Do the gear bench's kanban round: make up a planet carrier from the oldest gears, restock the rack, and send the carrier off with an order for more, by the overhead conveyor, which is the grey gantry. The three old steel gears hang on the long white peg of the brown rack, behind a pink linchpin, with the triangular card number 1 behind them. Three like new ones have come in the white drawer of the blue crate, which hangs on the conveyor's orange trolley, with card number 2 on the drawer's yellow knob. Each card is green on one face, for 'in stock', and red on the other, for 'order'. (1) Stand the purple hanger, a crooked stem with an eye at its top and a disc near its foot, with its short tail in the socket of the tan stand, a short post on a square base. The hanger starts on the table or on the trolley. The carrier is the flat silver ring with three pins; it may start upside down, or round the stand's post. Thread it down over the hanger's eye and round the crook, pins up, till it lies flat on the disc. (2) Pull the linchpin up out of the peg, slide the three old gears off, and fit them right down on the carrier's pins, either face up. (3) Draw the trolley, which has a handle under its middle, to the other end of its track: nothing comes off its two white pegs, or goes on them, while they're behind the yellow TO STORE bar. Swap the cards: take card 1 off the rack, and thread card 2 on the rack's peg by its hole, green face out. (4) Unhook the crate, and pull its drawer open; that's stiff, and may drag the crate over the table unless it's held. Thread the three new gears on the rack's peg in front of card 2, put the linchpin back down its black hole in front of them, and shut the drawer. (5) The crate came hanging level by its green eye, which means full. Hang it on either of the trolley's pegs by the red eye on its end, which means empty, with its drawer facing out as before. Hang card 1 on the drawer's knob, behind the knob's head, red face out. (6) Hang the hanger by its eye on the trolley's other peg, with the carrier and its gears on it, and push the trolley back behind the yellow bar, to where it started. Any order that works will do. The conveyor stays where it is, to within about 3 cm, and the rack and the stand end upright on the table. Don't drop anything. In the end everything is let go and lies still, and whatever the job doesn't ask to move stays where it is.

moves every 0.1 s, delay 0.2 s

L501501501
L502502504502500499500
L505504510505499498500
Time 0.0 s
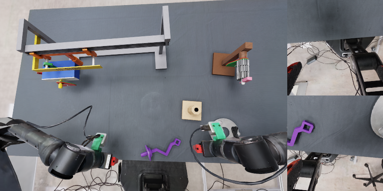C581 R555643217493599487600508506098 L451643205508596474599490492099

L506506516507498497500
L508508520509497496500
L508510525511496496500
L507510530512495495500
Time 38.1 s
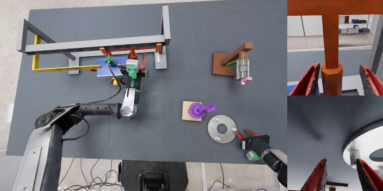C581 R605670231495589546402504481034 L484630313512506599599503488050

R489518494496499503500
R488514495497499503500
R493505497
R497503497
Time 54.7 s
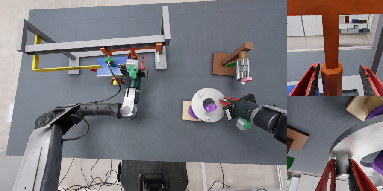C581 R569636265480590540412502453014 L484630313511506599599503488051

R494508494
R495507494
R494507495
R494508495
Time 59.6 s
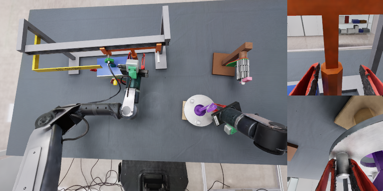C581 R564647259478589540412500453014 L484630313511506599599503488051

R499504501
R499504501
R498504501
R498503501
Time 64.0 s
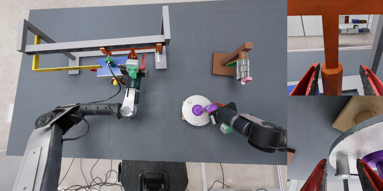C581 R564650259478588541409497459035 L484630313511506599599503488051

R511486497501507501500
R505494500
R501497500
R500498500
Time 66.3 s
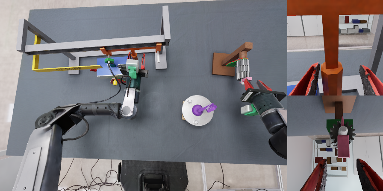C581 R593625283512558581401501514035 L484630313511506599599503488051

R497505499
R497503500
R498503500
R497502500
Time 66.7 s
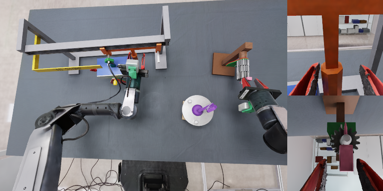C581 R592627283512558580401502514035 L484630313511506599599503488051

R498502500
hold
hold
hold
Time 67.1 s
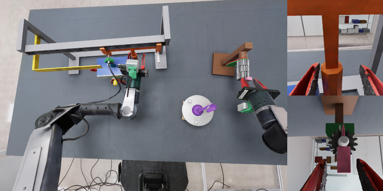C581 R592628283511559580401502513035 L484630313511506599599503488051

hold
R501500500500500500465
R501500500500500500465
R501500500500500500479
R501500500500500500485
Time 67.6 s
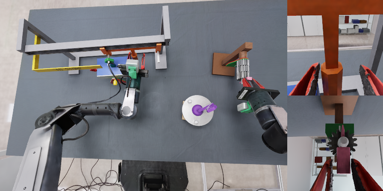C581 R592628283511559580401502513015 L484630313511506599599503488051

R500500500500500500485
R500500500500500500485
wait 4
R500496500
R500492500
R500484500
R501477501
R501473502
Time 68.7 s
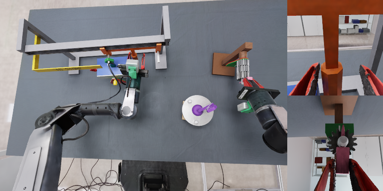C581 R592627283511559580401501513015 L484630313511506599599503488051

R501472502
R502469492
R502466481
R504465476
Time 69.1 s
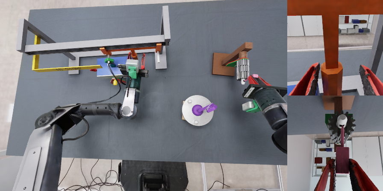C581 R591618282511560579401501513015 L484630313511506599599503488051

R505464476
R505475486
R504486496
R502495500
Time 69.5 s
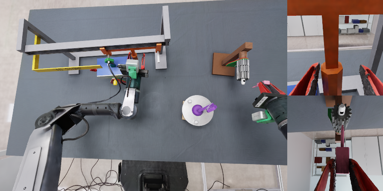C581 R591608274510559580401501512015 L484630313511506599599503488051

R501498499
R501498499
hold
hold
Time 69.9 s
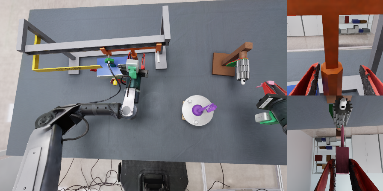C581 R592607274511559580401501513015 L484630313511506599599503488051

R501503500499501501490
R501512499495501502490
R502526496489502505490
R503538494484504508490
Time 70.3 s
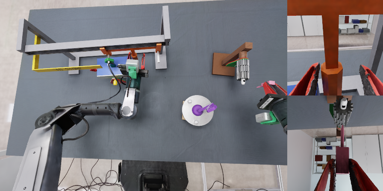C581 R593608273511560579401501513015 L484630313511506599599503488051

R504549490480507511490
R503555486477509514490
R501560480474510516490
R500561475473513518490
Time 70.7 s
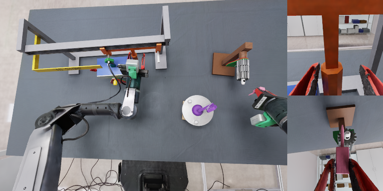C581 R594625270507580560403491523015 L484630313511506599599503488051

R498559471472516520490
R496556468472519521490
R495550469472522521490
R493545470473524521490
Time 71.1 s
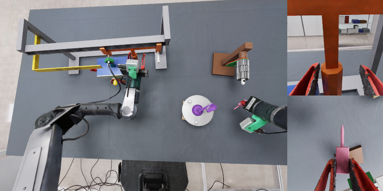C581 R594646259490596527416477550015 L484630313511506599599503488051

R493539474475526520490
R494534478477527519490
R495529483479527517490
R497526488481527514490
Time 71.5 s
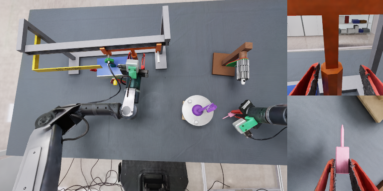C581 R591660250466594502448479582015 L484630313511506599599503488051

R499523492484525512490
R501519495486522510490
R502516497489519507490
R501513498492514505490
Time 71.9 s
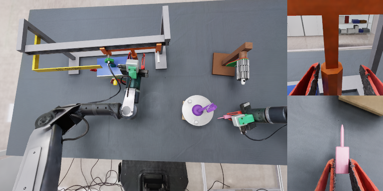C581 R591667248449586498483492598015 L484630313511506599599503488051

R500509498495508503490
R499506498497504501490
R498503499
R498503499
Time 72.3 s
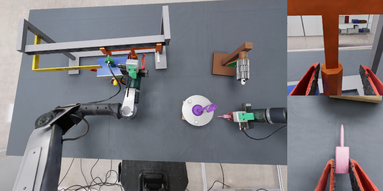C581 R592670248445584499496499600015 L484630313511506599599503488051

R498502499
R497502499
R498501499
hold
hold
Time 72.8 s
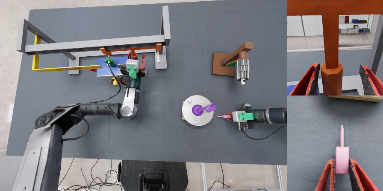C581 R591670247445583499497499600015 L484630313511506599599503488051

R499501500
R500502500
R500503500
R501503500
R500503500
R500503500
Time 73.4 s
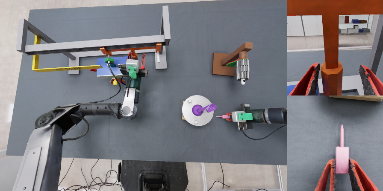C581 R591671247445583499497500600015 L484630313511506599599503488051

R501504501
R501504501
R501503500
R500503500
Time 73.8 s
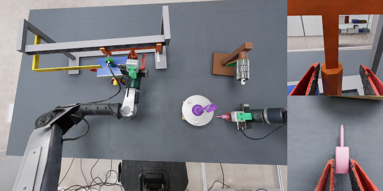C581 R591672247445583499498500600015 L484630313511506599599503488051

R501503500
R501503500
R501503500
R501503501
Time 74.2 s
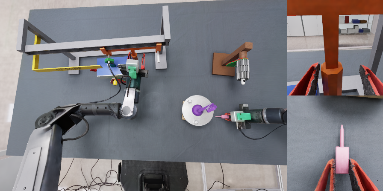C581 R591673247445583499498500600015 L484630313511506599599503488051

R501503501
R501503500
R501504500
R501504500
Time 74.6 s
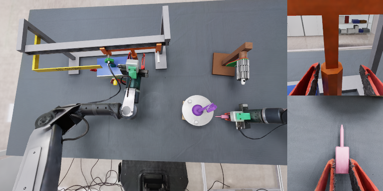C581 R591674247445583499498500600015 L484630313511506599599503488051

R501503500
R500503500
R501503501
R501503501
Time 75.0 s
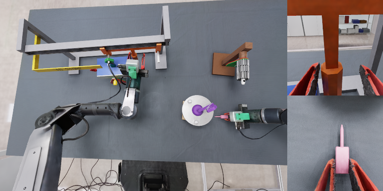C581 R591675247445583499498500600015 L484630313511506599599503488051

R501503500
R500503500
R501503500
R501503500
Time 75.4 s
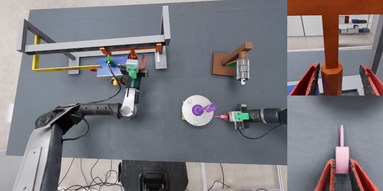C581 R591676247445583499498500600015 L484630313511506599599503488051

R501503500
R501502500
hold
hold
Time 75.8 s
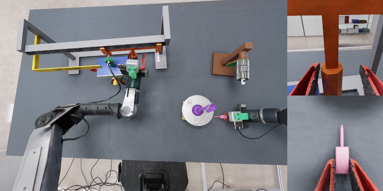C581 R591677247445583499498500600015 L484630313511506599599503488051

hold
R501502501
R500503501
R500504500
R500500500
hold
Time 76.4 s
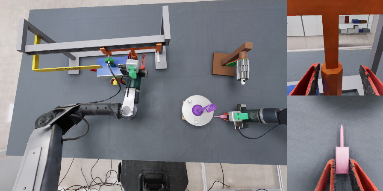C581 R591677247444583499498500600015 L484630313511506599599503488051

R500499500
hold
R501500500500500500522
R501500500500500500522
R500499500500500500517
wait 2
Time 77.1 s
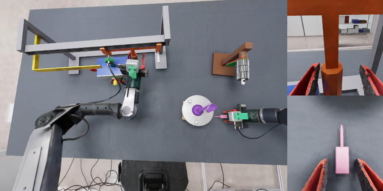C581 R591677247444583499498500600035 L484630313511506599599503488051

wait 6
R500495504503496499500
R500479514510487498500
R500457528520475496500
R503436541529467493500
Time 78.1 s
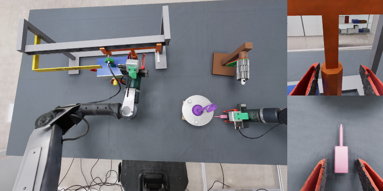C581 R591675248445584498490495599035 L484630313511506599599503488051

R507422547535462489500
R510414547538461485500
R513412542537463483500
R514418534532469483500
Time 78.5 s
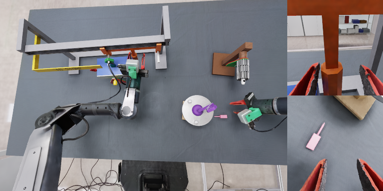C581 R593650262457590508438464570035 L484630313511506599599503488051

R513432525526477485500
R508454516517486490500
R505477508508495496500
R502492503503499499500
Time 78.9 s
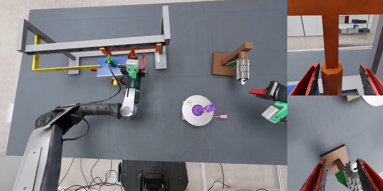C581 R597626271469592525412463530035 L484630313511506599599503488051

R502498500
R501498500
hold
R499501509502497501500
R497506527504492504500
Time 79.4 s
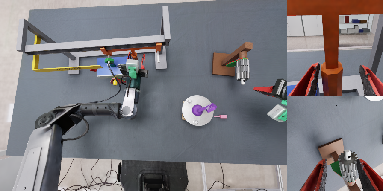C581 R597624272470591527412463528035 L484630313511506599599503488051

R494510542505490507500
R491512536503492506500
R491509517500496503500
R493506504
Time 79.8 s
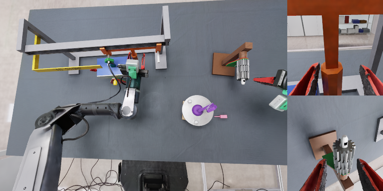C581 R598626284462587531411456514035 L484630313511506599599503488051

R496503500
R497502500
R498502500
R498502500
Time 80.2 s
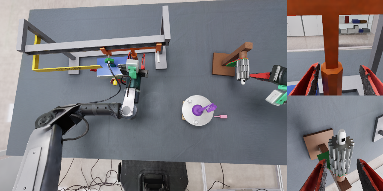C581 R596627285461587529411456513035 L484630313511506599599503488051

R498502500
R499501500
hold
hold
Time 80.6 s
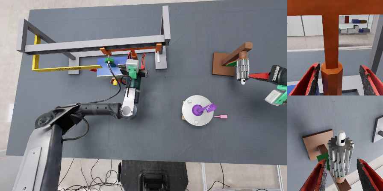C581 R596627285460587529411455513035 L484630313511506599599503488051

hold
R500500500500500500528
R500500500500500500528
R500500500500500500516
hold
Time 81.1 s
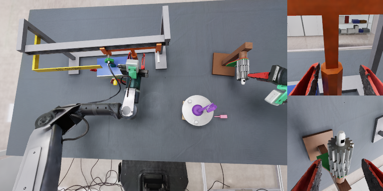C581 R596627285460587529412455513061 L484630313511506599599503488051

hold
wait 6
R496511504
R487531511
R483539511
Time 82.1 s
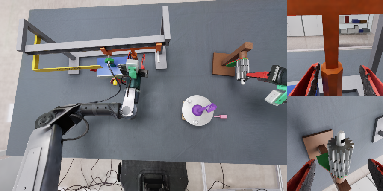C581 R595628286460587529412455514063 L484630313511506599599503488051

R486528503497498499500
R493512499
R499503500
hold
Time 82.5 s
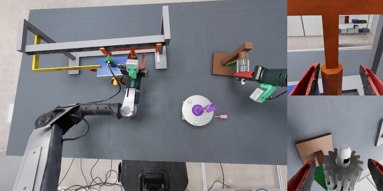C581 R591638289460587528412455513063 L484630313511506599599503488051

hold
hold
R501500500500500500462
R501500500501500500462
R501500500500501500476
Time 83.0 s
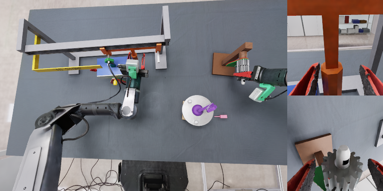C581 R591638289460587528412455513050 L484630313511506599599503488051

R501500499500500500484
R500500500500500500484
R500500499500500500484
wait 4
R500499493
R498498479
R498497474
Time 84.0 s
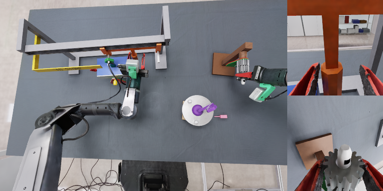C581 R591638289460587528411456513042 L484630313511506599599503488051

R500498483
R501499494
hold
hold
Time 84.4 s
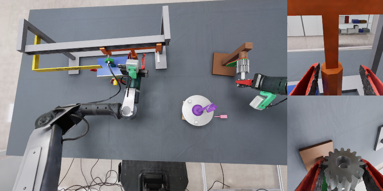C581 R590637282460588528411456513042 L484630313511506599599503488051

hold
R500499492
R498499478
R498498474
R500499484
R502498497
